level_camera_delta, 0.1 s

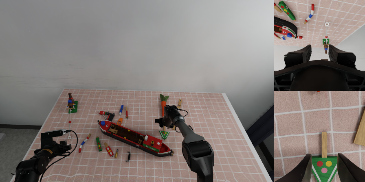R 182 839 505, 2 98 18, 99 0 -12, 33. L -371 673 310, -11 72 69, -99 0 -16, 41. Camera 890, 0 71 70, 100 0 0

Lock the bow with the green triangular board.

R502530504500500500501 L500500500500500500501
